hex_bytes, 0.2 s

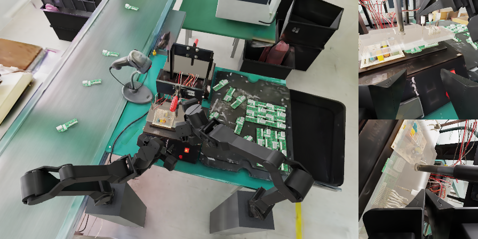R 48 778 458, -33 61 72, -21 -79 58, 0. L -34 835 362, 58 38 72, 78 0 -62, 51. Camera 942, 2 87 50, 100 -2 0

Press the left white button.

7FD8677B87FF7FF800FFF80080080080080080069E
